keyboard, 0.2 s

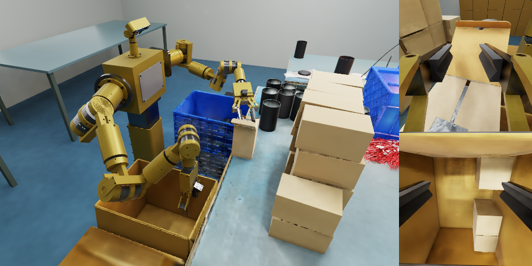R -38 827 660, 0 100 0, -35 0 -94, 91. L 199 522 859, 0 26 -96, -100 5 1, 40. Camera 736, 0 56 83, 100 0 0

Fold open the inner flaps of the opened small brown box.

L> d2 r2 w3 l1
